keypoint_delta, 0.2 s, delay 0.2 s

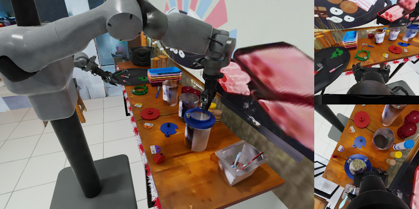R 228 420 614, 1 100 1, 69 -2 72, 24. L -300 476 1071, 80 60 3, 4 0 -100, 89. Camera 590, 0 53 85, 100 1 0

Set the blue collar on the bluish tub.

R499511500517500516483501481
